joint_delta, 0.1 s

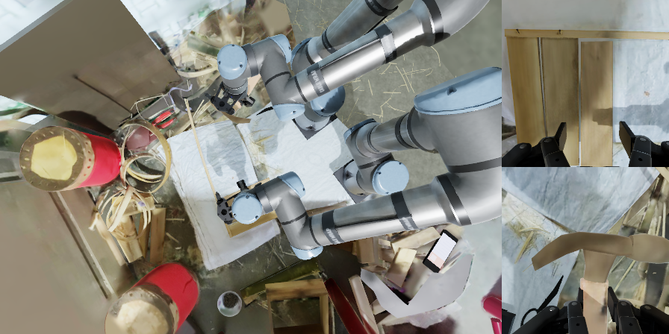R joints -105 -67 -142 -62 90 -36, 231 -373 159, -1 0 -100, 34 -94 0, 32. L joints -102 -96 -120 -55 90 2, 424 -53 150, 0 0 -100, -24 -97 0, 67. Camera 367 -110 1024, -2 -3 -100, -80 60 0

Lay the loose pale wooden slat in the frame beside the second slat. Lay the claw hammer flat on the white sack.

R500500500500500500468 L553581544377500553501
